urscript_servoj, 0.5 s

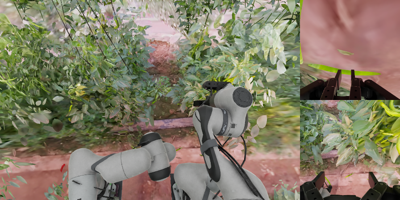R joints -5 -64 -8 -162 -1 125 -8, 344 -318 727, 45 2 -89, -3 -100 -4, 88. L joints -76 78 13 -113 31 154 8, 239 69 40, 23 62 -75, -94 35 0, 23. Camera -126 -11 1509, 54 -2 -84, -1 -100 2
servoj([-0.0818, -1.1084, -0.1344, -2.8258, -0.0217, 2.1793, -0.1433]) # right
rq_move(0) # right
servoj([-1.3292, 1.3572, 0.2302, -1.9730, 0.5480, 2.6866, 0.1393]) # left
rq_move(189) # left

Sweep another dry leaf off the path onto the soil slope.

servoj([-1.3227, 1.3753, 0.2224, -1.9461, 0.5420, 2.6744, 0.1301]) # left
